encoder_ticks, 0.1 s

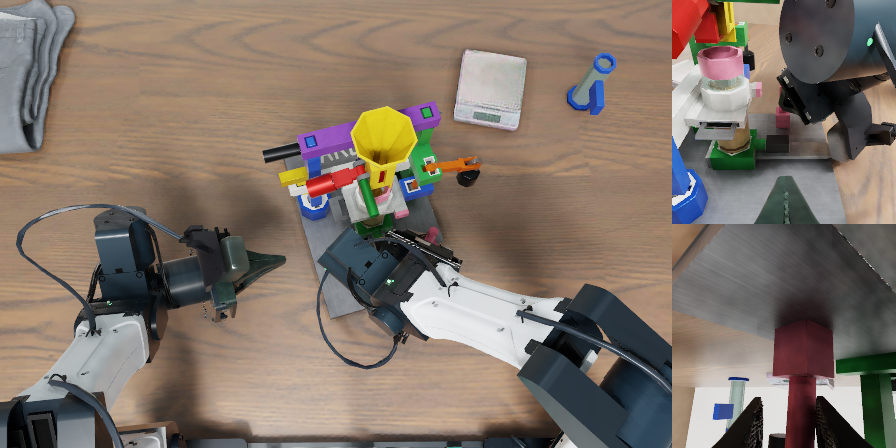R joints 50 102 51 -28 45 -107, 291 -94 57, 61 -37 -70, 48 88 -5, 25. L joints 5 78 20 11 75 45, 243 111 142, 27 -94 -20, -96 -28 1, 0. Camera 22 38 925, 33 0 -95, 0 -100 0
2614,3212,2623,1724,2556,827,25,2100,2938,2279,2177,2899,2558,0

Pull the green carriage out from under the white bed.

2663,3171,2666,1614,2564,900,25,2100,2938,2279,2177,2899,2558,0
